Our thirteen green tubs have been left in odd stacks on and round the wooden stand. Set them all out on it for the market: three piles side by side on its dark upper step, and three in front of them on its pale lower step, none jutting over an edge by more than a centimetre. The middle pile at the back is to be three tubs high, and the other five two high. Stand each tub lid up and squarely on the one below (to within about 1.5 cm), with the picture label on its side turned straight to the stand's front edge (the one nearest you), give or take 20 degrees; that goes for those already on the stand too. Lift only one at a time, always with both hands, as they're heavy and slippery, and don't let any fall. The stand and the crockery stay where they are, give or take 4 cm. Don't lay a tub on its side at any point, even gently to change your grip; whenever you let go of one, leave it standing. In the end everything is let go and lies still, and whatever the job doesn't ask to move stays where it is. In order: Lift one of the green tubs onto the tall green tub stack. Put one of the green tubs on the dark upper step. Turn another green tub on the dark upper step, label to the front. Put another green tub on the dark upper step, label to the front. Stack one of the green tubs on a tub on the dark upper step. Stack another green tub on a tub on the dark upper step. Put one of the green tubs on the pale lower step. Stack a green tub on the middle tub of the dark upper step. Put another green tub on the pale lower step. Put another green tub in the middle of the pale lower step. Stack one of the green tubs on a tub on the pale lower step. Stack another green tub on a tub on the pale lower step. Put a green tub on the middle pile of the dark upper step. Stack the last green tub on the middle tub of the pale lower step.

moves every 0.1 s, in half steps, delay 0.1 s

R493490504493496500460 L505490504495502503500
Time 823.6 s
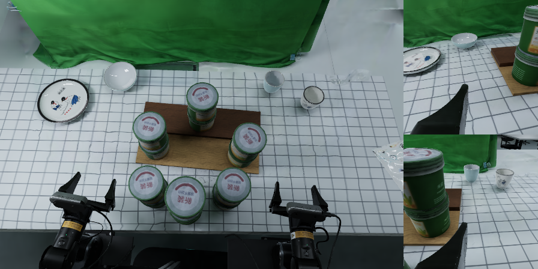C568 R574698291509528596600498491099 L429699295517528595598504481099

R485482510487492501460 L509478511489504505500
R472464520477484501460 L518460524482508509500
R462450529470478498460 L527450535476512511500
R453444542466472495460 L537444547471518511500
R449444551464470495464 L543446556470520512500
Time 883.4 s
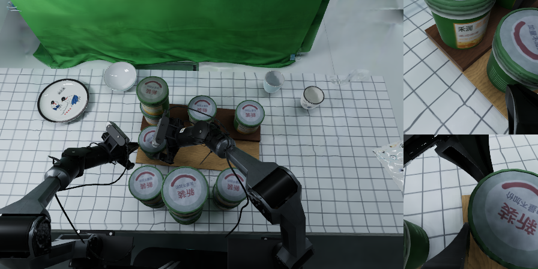C568 R469716329432572513517499599093 L452716326555570546567497426000

R467464490502496511490 L514490500500504496500
R469450489502496511490 L514478496500504496500
R469436484502496511490 L513466494500504496500
R470420479502498511490 L511450488500506496500
R473406477503500512490 L514438484500506496500
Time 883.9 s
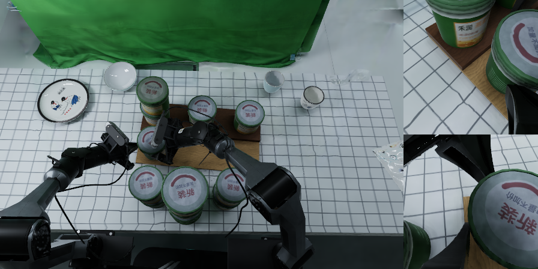C568 R468715328432572513517499599093 L452715325554571546568497426000

R487390482503506512490 L526420493501518494500
R496380490503514512490 L534412502501528494500
R521370496501524513490 L559398510501538494500
R542366499500530512490 L579390512502544496500
R564372504500532512490 L602396516502544496500
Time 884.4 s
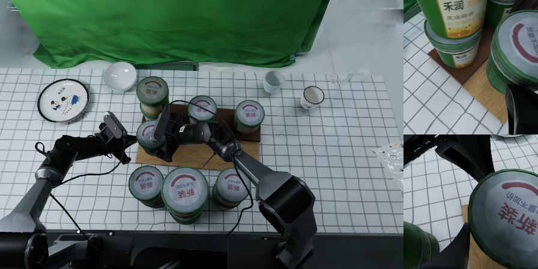C568 R472701328433571521528498596093 L455700327558570542558500418000

R576386508501532509490 L615406517502540496500
R574406512501526509490 L612426516501534494500
R565420513501524509490 L604440515501528494500
R559430515501522509490 L597448512500524493500
R558436517504520510490 L597454512501522494500
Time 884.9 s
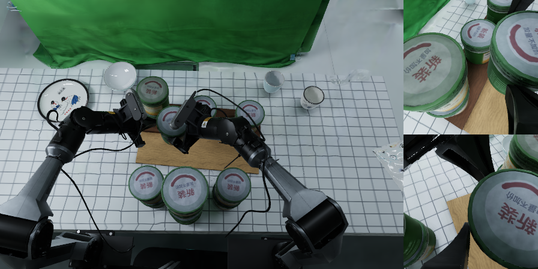C568 R489685331438571534546499589093 L472685334566568532539505408000

R561440521504520510490 L600454512501520494500
R563440524505520508490 L601456514503520493500
R563444524505520508490 L604456515502518492500
R564446526505520508490 L603458513504518491500
R565450528505520508490 L605460512504516491500
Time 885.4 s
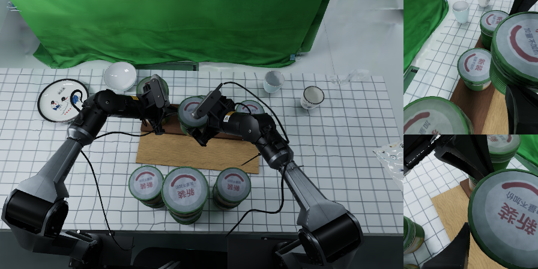C568 R506679336444571543560499580093 L490678341570566527528509405000

R565452528505520508490 L605462512504516491500
R566456529505520508490 L606462511504514491500
R566456529505520508490 L607462508505514490500
R567460531504520507490 L609464507505514490500
R568462533507520507490 L609464507507512489500
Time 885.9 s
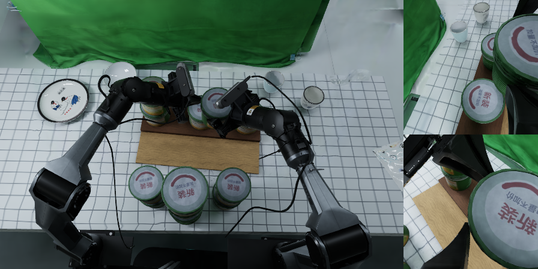C568 R520676341450571549569499572093 L505675348573563525523512403000

R566462534507520507490 L609464504507512489500
R568466537507520507490 L609466504508510486500
R568470537507520507490 L611470503508508483500
R564472538509520506490 L606470499508508483500
R559482541510520508490 L603480501510504482500
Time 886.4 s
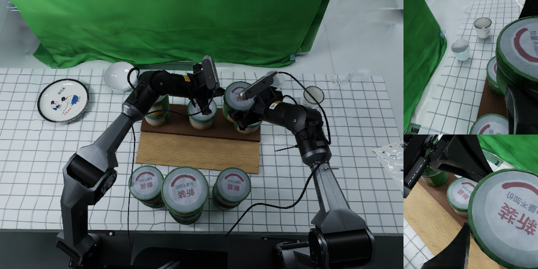C568 R536676345457572554578499562093 L522675354577559525520516403000

R556494543510520508490 L598490502510502482500
R535510537510516508490 L577506494506502484500
R518520531509512506490 L560518486502504489500
R502522525509508506490 L543522478502506492500
R498520523509504506490 L536518475502506492500
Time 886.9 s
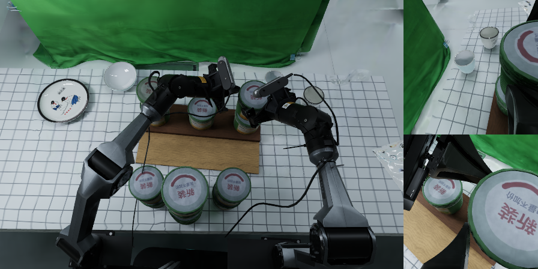C568 R546682349463572558584499555093 L533681359579554529522519404000

R495514522509504506490 L533514474502506492500
R494506520510504505490 L532506472502506492500
R493500519509504506490 L529500475501506494500
R494500516506502506490 L527498476501506497500
R500500514502502503490 L515498486499504498500
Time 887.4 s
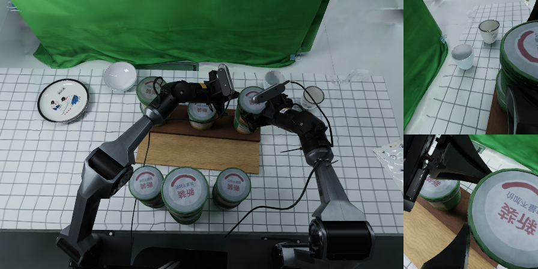C568 R546689349463572558584499554093 L533688360579553529523519404000

R505508511499504503490 L507504496497502499500
R505508511499504503514 L500504500
R506508510499504503506 L492502505499500498500
R514500496499504503505 L486496509
R520494480 L483490511501500497500
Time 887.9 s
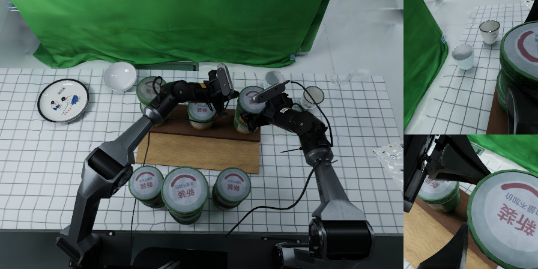C568 R546689350463571559584499554097 L533688360580553529523518404000

R529476463 L482470509501500494500
R531456452 L485450507504500491500
R525442453 L488432503504502488500
R524438459 L489420502508502486500
R514458474 L491438501505502490500
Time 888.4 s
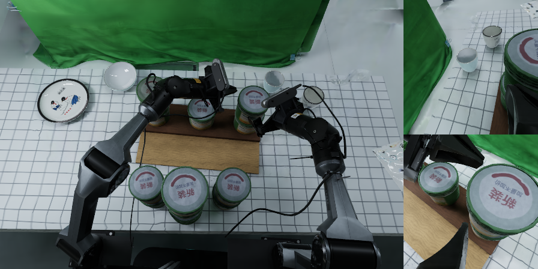C568 R551682343463571560584499554097 L530683362582549530524518405000

R509474487 L496460500503502493500
R505490497 L499480498
R504494500 L499488498
R504494500 L500490500
R503494501 L500492500
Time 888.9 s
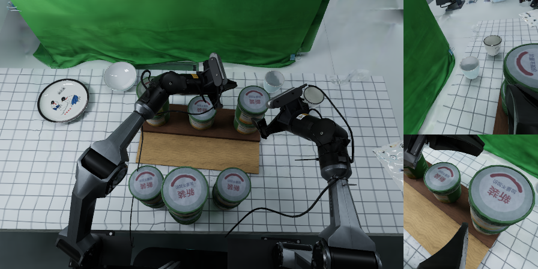C568 R553678340463571559584500554097 L530677362584546530523519405000

R503494501 L500492500
hold
hold
hold
hold
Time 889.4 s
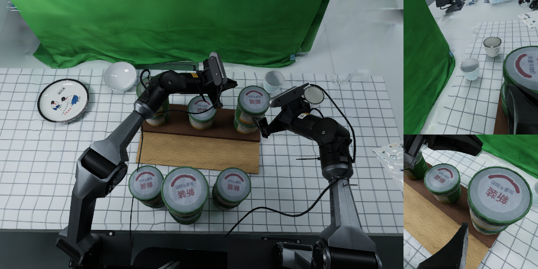C568 R553677340462571559585500553097 L530676362584545530523519405000

hold
hold
R494492490499496498460 L490488485497500499540
R487482480500494496460 L483476470493502500540
R480470465500490493460 L473460451488502500540
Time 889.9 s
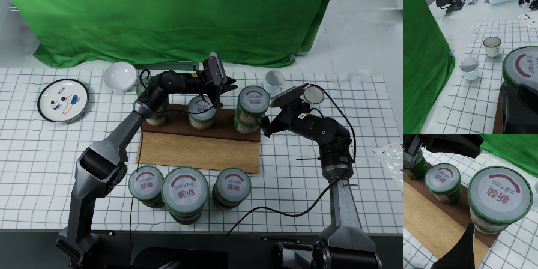C568 R553677339463572558584500554064 L529675360584546529523518404031

R475464457502488492460 L468450438486502500540
R471464454503488493460 L469452437486502500540
R471464454503488493466 L468454438486502500538
R471464454504488495482 L465458437486502500522
R472462452504488495500 L463460434485502498508
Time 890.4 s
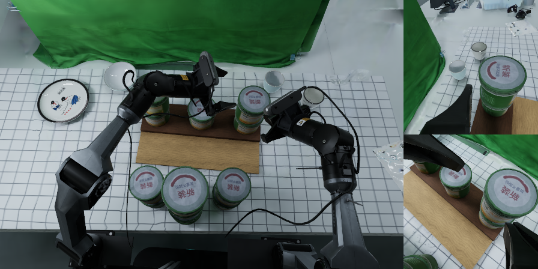C568 R549670332462573557581495559001 L523664349585546524522509403094

R478472465504490495500 L473474453488500500500
R478472465504490495500 L474472452489500498500
R475470461505490497500 L472468444486500497500
R473464453505488497500 L465462434486500497500
R479474466503492498500 L474470452489500498500
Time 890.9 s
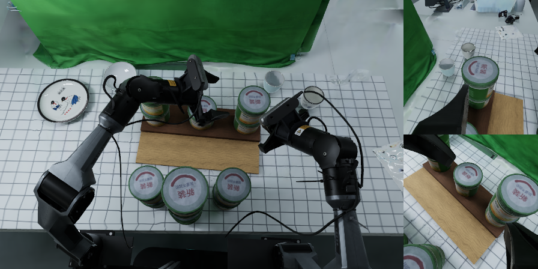C568 R545663324461572557576491564000 L517656338586546520522501403098

R479474466503492498500 L475468449490498495500
R476472463505490497500 L472470444488498496500
R474464455506488498500 L465464434487498494500
R480472465506490498500 L474472452490498495500
R479474463504490500500 L475472449490498495500
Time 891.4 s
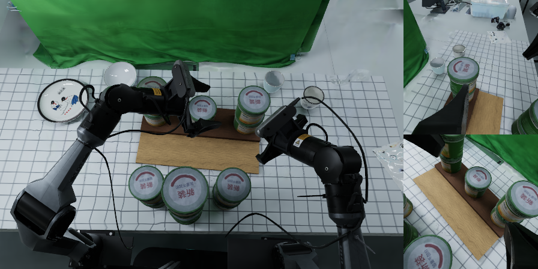C568 R541657317458571557572487568000 L511647327588545518524494403098

R475472461504488500500 L472474444490498495500
R471466454507486500500 L464470433490498495500
R478474465506490501500 L475476449492498495500
R478474465506490501500 L474478448495498496500
R474472459505488504500 L470480441497498495500
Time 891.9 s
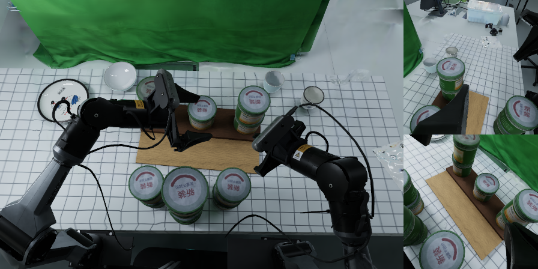C568 R536651309454569556567485573000 L505640316589542518525489404098

R470466453507486503500 L465476430
R478474465505490504500 L476482447
R475476464503488505500 L475486445501502497500
R472476459503486508500 L470494438503502498500
R465470451504484510500 L464492428506504498500
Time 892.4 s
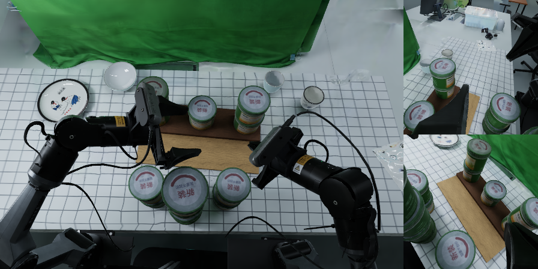C568 R531645301448566555561484578000 L498634303590539519526488404098

R472476463503488508500 L475494445506504498500
R466476462500488512500 L474498443507504500500
R464478459497486514500 L472506437507504500500
R458474453496482517500 L465506425510506501500
R468480464499486513500 L475506445508506502500
